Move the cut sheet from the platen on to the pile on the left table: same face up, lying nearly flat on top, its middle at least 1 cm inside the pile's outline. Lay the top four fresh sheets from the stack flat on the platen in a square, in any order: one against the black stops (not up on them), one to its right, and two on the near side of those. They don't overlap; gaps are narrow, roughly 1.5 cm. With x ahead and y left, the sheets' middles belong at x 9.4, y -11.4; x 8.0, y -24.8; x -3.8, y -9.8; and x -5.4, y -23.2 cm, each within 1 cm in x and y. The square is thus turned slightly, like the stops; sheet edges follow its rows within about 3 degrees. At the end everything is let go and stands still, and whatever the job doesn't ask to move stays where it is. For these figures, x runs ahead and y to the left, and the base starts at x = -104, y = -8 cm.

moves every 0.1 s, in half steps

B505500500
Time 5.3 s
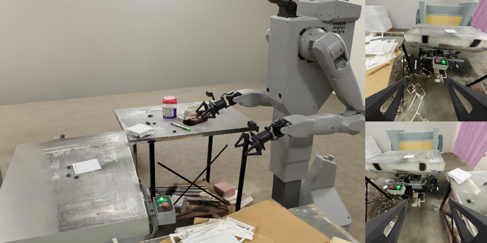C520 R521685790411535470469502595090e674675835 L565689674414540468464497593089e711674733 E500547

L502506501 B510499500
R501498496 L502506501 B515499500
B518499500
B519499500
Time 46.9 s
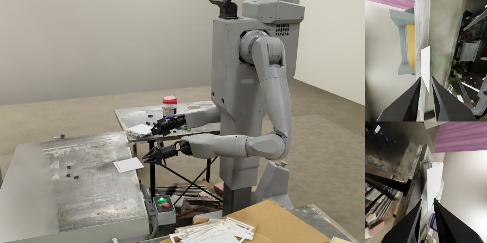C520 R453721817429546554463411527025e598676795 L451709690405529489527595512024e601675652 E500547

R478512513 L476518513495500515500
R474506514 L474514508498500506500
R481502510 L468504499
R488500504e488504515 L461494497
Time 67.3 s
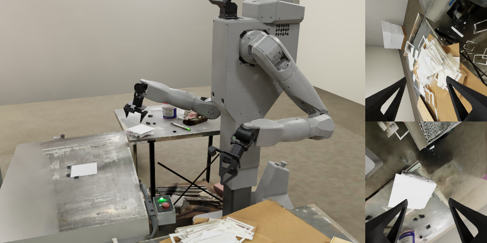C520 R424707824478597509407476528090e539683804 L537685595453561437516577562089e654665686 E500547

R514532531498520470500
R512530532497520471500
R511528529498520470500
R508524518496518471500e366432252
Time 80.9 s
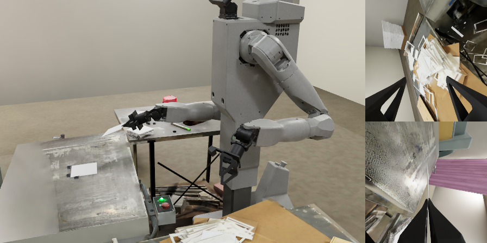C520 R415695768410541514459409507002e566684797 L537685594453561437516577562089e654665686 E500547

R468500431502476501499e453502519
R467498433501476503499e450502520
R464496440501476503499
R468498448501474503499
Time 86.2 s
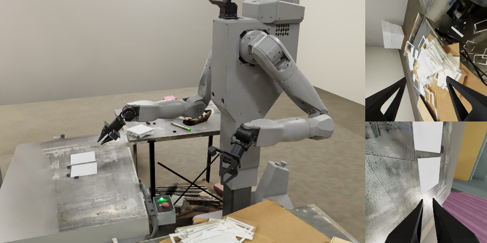C520 R393701723432572486430430484022e519677792 L537685594453561437516577562089e654665686 E500547

R520506575502502488507
R518510555503500491500
R520504552503500491506
R521502559502500488506
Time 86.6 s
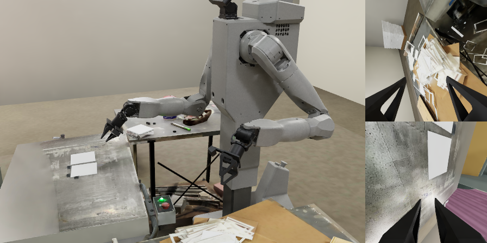C520 R396702736437577488425436483030e520678801 L537685594453561437516577562089e654665686 E500547

R518502545501500492500
R518506551501502492506
R522504563502502488506
R518504549503500491500e505498544
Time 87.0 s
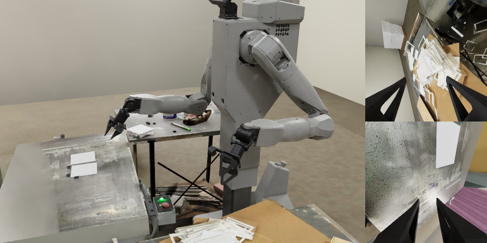C520 R399702747443581490420442484037e522678807 L537685595453561437516577562089e654665686 E500547

R515504552503500492507
R519502564502500488506
R521504548502500490500
R516504555503502492507
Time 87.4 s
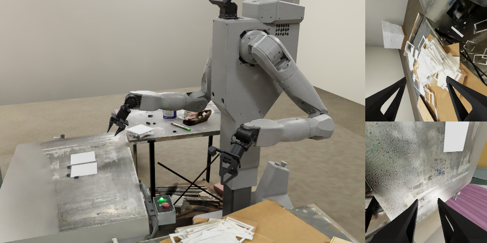C520 R402702757448585491417447484043e522677815 L537685595453561437516577562089e654665686 E500547

R521504559502500488506
R520506544502500490500
R516504555501500492506
R520502562502500488506
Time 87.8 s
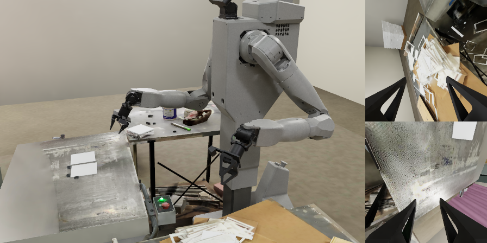C520 R405702768455589492413454484052e524676821 L537685595453561437516577562089e654665686 E500547

R520504550503500491500
R517502553503502492507
R522502557500500487507
R520506545502500490500
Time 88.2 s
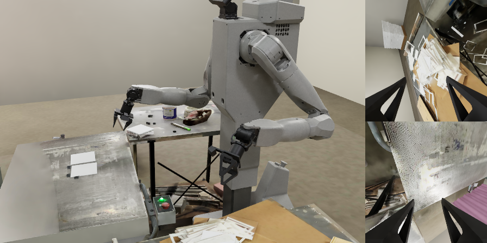C520 R408702777461592493410460485059e525675827 L537685595453561437516577562089e654665686 E500547

R517504553503500491506
R523502561502500488506e506484553
R518502549503500492500e504484548
R514502560505502493507
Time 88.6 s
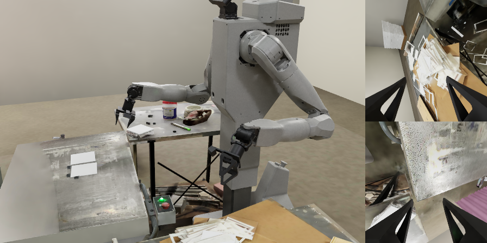C520 R411703790467594495407466485066e526672837 L537685595453561437516577562089e654665686 E500547

R520502562502502488506
R520504545502500490500
R520506550502500490506e504478548
R523504561502500488506e504472559
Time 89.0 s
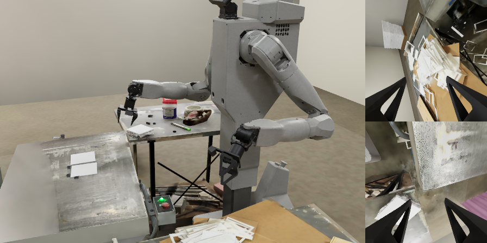C520 R415703799474596494405473486074e527670843 L537685595453561437516577562089e654665686 E500547

R518502557505500491500
R515502559504502489508
R522504563504502484507
R519506543502500488500e499468551
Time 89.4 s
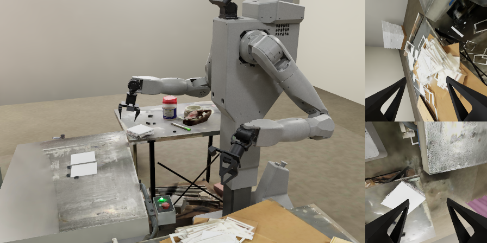C520 R417702810481598496403481487082e527665851 L537685595453561437516577562089e654665686 E500547

R520514550504508484508e494460557
R519508571507516479508
R513504558505514485505
R513514545503520491500e496472535
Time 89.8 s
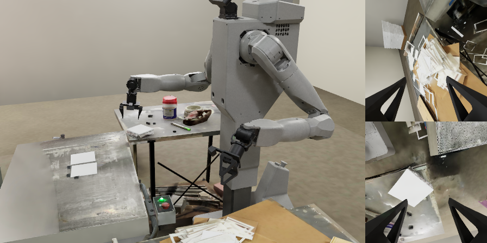C520 R420703822491600500400491497090e525659859 L537685595453561437516577562089e654665686 E500547

R522526546504532489500e498468540
R526538552508534484500
R520540550508536484500
R516536533507536486500e489484513
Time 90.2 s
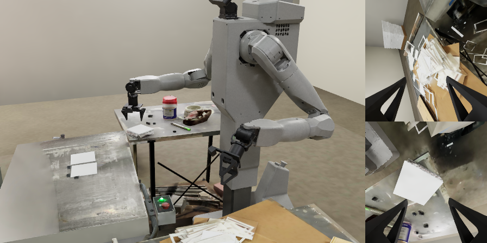C520 R424710830502600505402501522090e525656863 L537685595453561437516577562089e654665686 E500547

R514532520505536487500e483482513
R508524518505534487500
R500516523506536489500
R500512513505526493500
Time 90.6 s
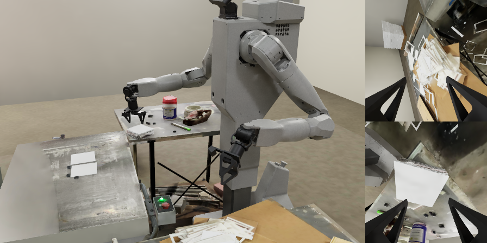C520 R426715833512599506410508543090e522654864 L537685595453561437516577562089e654665686 E500547

R505514504502516494500e487486508
R509518499501508496500e492488510
R505516504
R501512503
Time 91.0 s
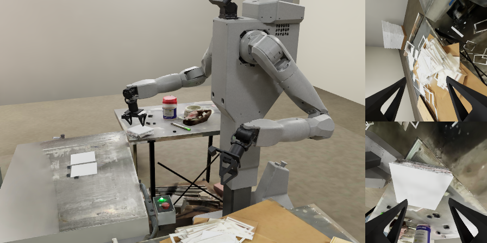C520 R428719834515599507414509550090e521653865 L537685595453561437516577562089e654665686 E500547

R504510499
R505512498
R506514496
R509518493e501496504
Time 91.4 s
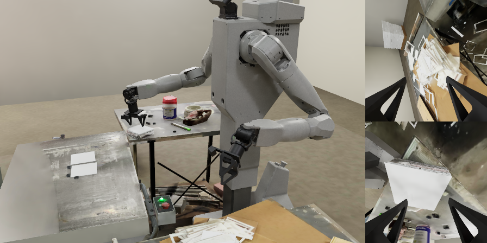C520 R427720834514599508414508550090e521653865 L537685595453561437516577562089e654665686 E500547

R510518491e499496504
R508510496
R504504501
hold
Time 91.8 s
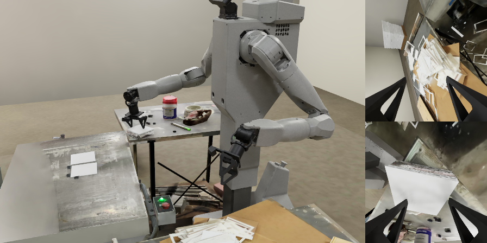C520 R428722833514599507414509550090e521653865 L537685595453561437516577562089e654665686 E500547

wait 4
R503502499
hold
hold
R500502500500500500460
R500502500500500500460
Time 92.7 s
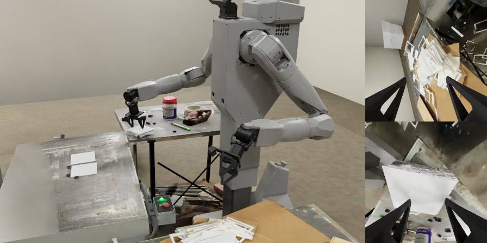C520 R428722833515599507414509550065e521653865 L537685595453561437516577562089e654665686 E500547

R501502498500500500460
R501500498500500500460
R500500500500500500469
R500500500500500500486
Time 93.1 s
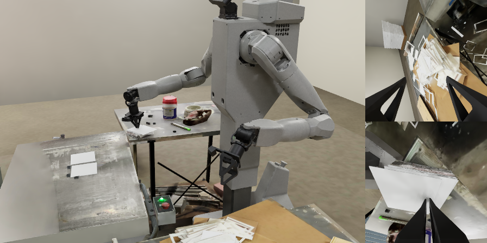C520 R428722833514599507414509550006e521653865 L537685595453561437516577562089e654665686 E500547

hold
R500500500500500500505
hold
hold
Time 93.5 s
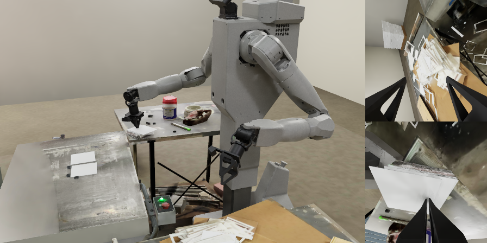C520 R428722833514599507414509550004e521653865 L537685595453561437516577562089e654665686 E500547

hold
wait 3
R497488501500500500521
R497474503500500500521
R505472498504500508511
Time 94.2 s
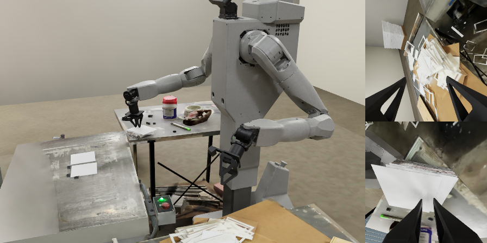C520 R428720833514599507414509551024e522653865 L537685595453561437516577562089e654665686 E500547

R510476491509502516500
R526490480512502521500
R537504469511502523500
R551516453512502526500e604592418
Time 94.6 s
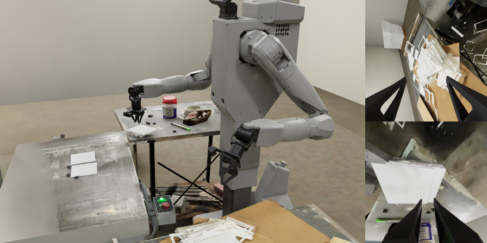C520 R428714834500599516415491552025e530658863 L537685595453561437516577562089e654665686 E500547

R554518451514502531500e617594400
R552512455517504536500e629592383
R551504459519506541500e638586371
R557504455522506544500e648578360
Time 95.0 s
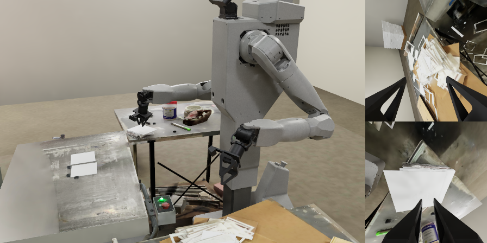C520 R435717828483595526419472551025e547671848 L537685595453561437516577562089e654665686 E500547

R564504451524506547500e661568348
R570504449524508551500e672558337
R573500450527508554500e679544328
R576498449529508555500e682530319
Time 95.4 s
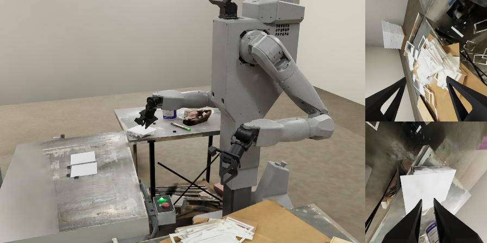C520 R440718822465587535427452548025e563678832 L537685595453561437516577562089e654665686 E500547

R580496448530510558500e686516310
R580494448530510558500e684502303
R580492450530510558500e673490299
R571492456527510550500e652482308
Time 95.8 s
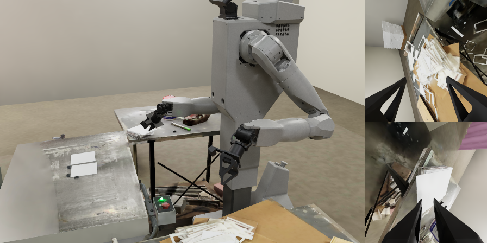C520 R446718818450575544439434544025e579680815 L537685595453561437516577562089e654665686 E500547

R565494462525510547500e633476320
R557494465524508545500e613470339
R543500475518506534500e582474372
R531508486511506523500e553480406
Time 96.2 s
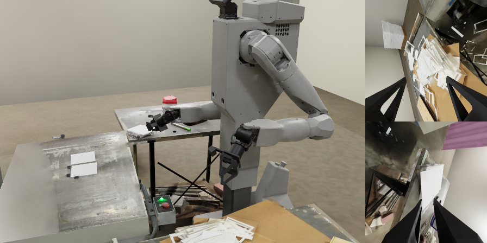C520 R450717815439560552453420537025e591679799 L537685595453561437516577562089e654665686 E500547

R517516493507504511500e525488441
R503522497
R490514505500498500500
R490502511503500503500
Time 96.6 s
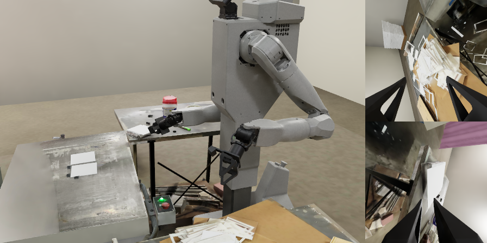C520 R453720815437555555458416535025e595677791 L537685595453561437516577562089e654665686 E500547

R492500504
R494500498
R494500498
R494498498
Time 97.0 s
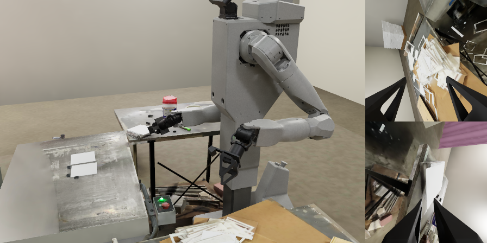C520 R453720816437554556459416535025e595677791 L537685595453561437516577562089e654665686 E500547

R497498497
hold
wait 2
R496504501498494506500
R495510502498488510500
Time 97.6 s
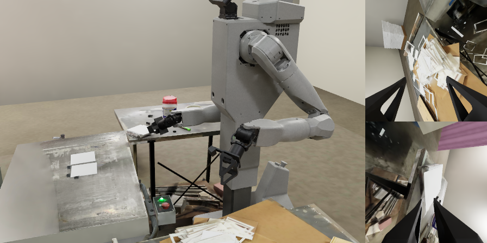C520 R450719814433552553461415535025e595677792 L537685595453561437516577562089e654665686 E500547

R497520508502484513500
R502528513502482513500
R502528513501486509500e513496558
R500518513502490507500e505500563
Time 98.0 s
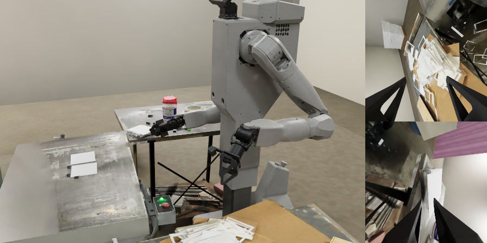C520 R449723816423545545466411531025e597677796 L537685595453561437516577562089e654665686 E500547

R486506521503494503500
R479504518
R484504509
R489496502e489504524
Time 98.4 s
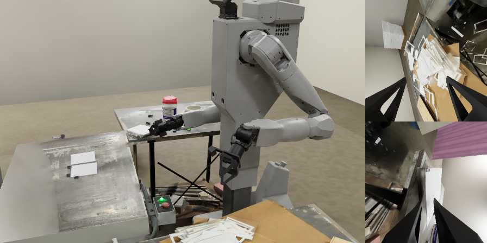C520 R447724819423545545466411530025e595677802 L537685595453561437516577562089e654665686 E500547

R494496500500498500493e495500526
R495496507503498499493
R497480509
R497464508
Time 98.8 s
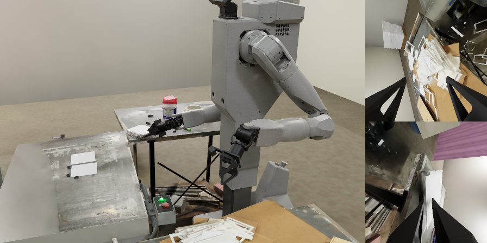C520 R446724818423546543464412531017e594678805 L537685595453561437516577562089e654665686 E500547

R493448508
R491446512
R493452514502500501496
R491456514
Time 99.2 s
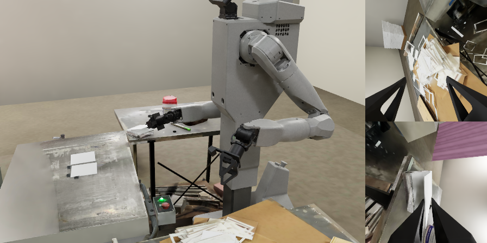C520 R443713820422546543465412531015e593678809 L537685595453561437516577562089e654665686 E500547

R494470511e499502491
R497484508e500502481
R501494503500502500495
R500496494500500500495
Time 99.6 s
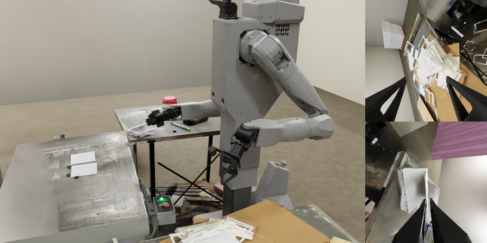C520 R443710823423545545465411530008e593678808 L537685595453561437516577562089e654665686 E500547

R496490499500500500491
R496490501500500500495
R496470494
R499450485e500502487
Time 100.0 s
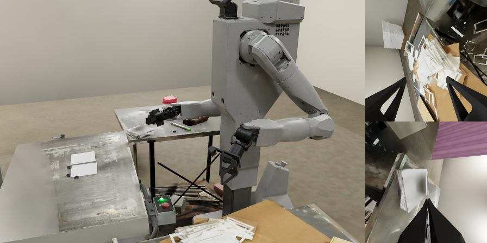C520 R443707822423546544464412530001e593678808 L537685595453561437516577562089e654665686 E500547

R495446462e497504473
R492454444
R493468430
R493470436
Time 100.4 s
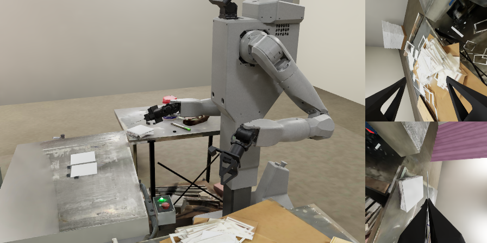C520 R441699810423546544464411529001e591679803 L537685595453561437516577562089e654665686 E500547

R493474438e492504446
R493480436e493502436
R496492435497488501500
R494496440499476502500
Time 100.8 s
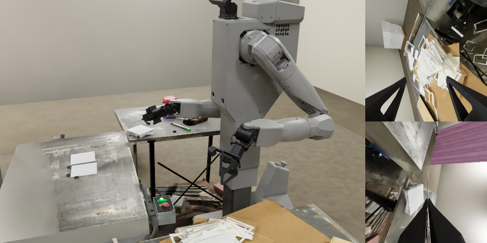C520 R440695797421545541464411529001e589679795 L537685595453561437516577562089e654665686 E500547

R495498449503474503500
R499500455504478501500
R497500437502476501500
R497500427499476502500
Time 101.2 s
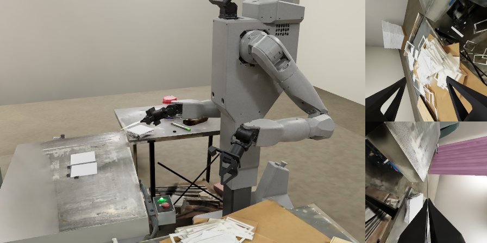C520 R438695784413543526461410521001e590679800 L537685595453561437516577562089e654665686 E500547

R497502454500486500500
R497500456502486501500e487504525
R495500439502480501500e481504529
R493498455501484503500
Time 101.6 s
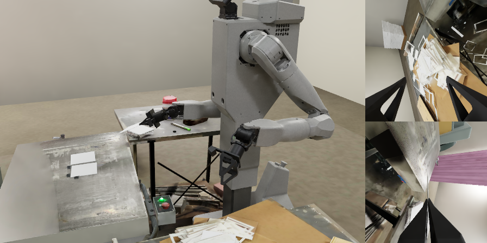C520 R438694773411542515460410516001e588680803 L537685595453561437516577562089e654665686 E500547

R491498454501484503500
R493500438502480501500
R495502449500486500500
R494498451501486503500
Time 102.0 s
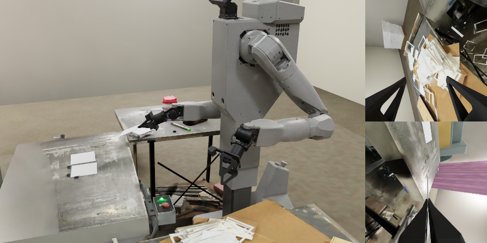C520 R437694762409542505459410512001e585681804 L537685595453561437516577562089e654665686 E500547

R493500442501482503500e471506521
R494500451502484501500e472506526
R492498452501484503500
R490498445501482503500
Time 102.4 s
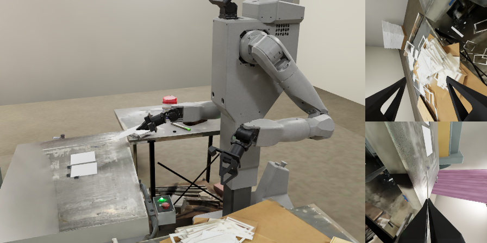C520 R436694752409541495459409507001e581681807 L537685595453561437516577562089e654665686 E500547

R494500453502484501500
R493498449502484501500
R493500438501482503500
R493502455501486503500
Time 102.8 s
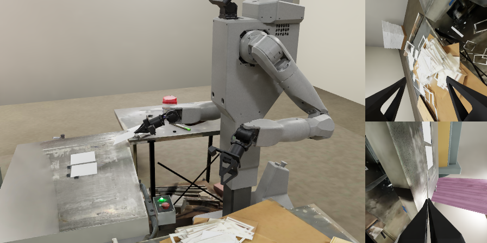C520 R435695740410540484459409501001e576682806 L537685595453561437516577562089e654665686 E500547

R495500449499484502500e471504504
R495500439500480500500
R491500454502486501500
R491494461501482503500
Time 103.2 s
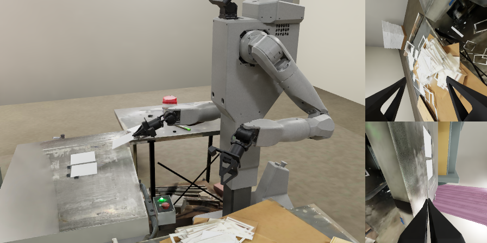C520 R434694730412539473460408497001e570683807 L537685595453561437516577562089e654665686 E500547

R495498456501472503500
R496504447501478503500
R490502445503490503500
R492504433
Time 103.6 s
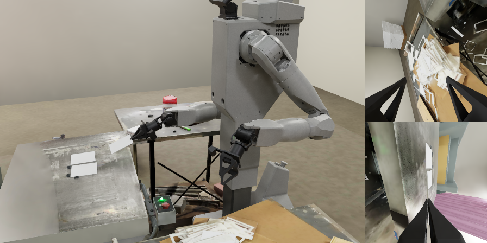C520 R433696720416539463462408490001e564684806 L537685595453561437516577562089e654665686 E500547

R494504421
R492504427
R490506433
R492504440
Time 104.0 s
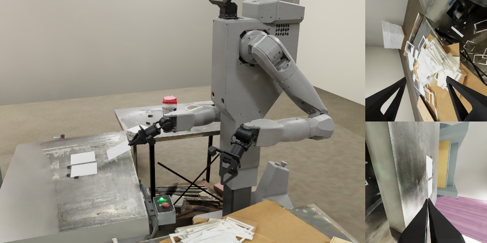C520 R432697705416539462462408490001e560684797 L537685594453561437516577562089e654665686 E500547

R493504449e472500473
R493502459e471500485
R493500472
R494502481
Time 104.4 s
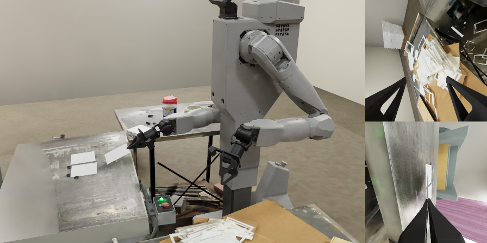C520 R431698697416539462462408490001e556684792 L537685594453561437516577562089e654665686 E500547

R495504483
R498504482
R498500482e480500501
R500500483e477500505
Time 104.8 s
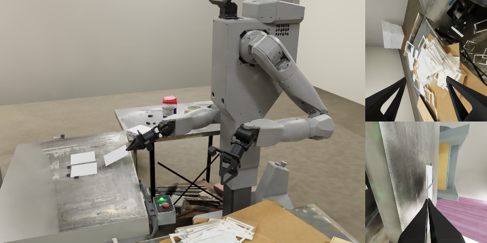C520 R431699694416539463461408491001e554684790 L537685594453561437516577562089e654665686 E500547

R497500484
R492504493
R495504496
hold
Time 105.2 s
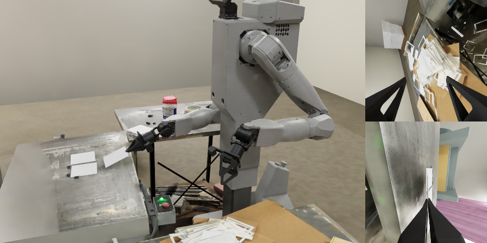C520 R431699691416539462462408490001e552684790 L537685594453561437516577562089e654665686 E500547

hold
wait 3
R487508489501504498500
R472518477503506497500
R473518473503506499500
